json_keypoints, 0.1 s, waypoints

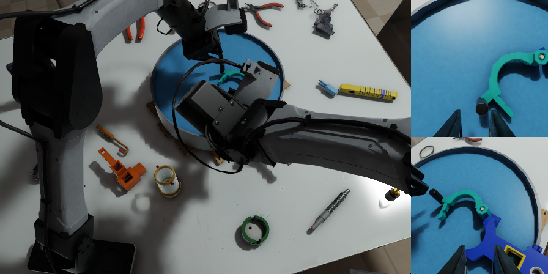R 310 21 135, 81 -3 -59, -22 -94 -25, 23. L 429 85 125, 11 -46 -88, -97 -25 1, 23. Camera -88 -1 737, 46 12 -88, 13 -99 -7
{"right": {"points": [212.4, 24.4, 205.6, 314.2, 41.1, 140.7, 305.0, 0.7, 130.0]}, "left": {"points": [414.8, 140.2, 230.6, 407.7, 79.8, 124.9, 449.4, 90.8, 124.6]}}

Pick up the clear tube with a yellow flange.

{"right": {"points": [211.9, 24.0, 204.7, 314.0, 40.5, 140.2, 304.8, 0.2, 129.4]}, "left": {"points": [413.3, 140.2, 229.6, 406.6, 81.2, 123.0, 449.0, 92.8, 123.1]}}
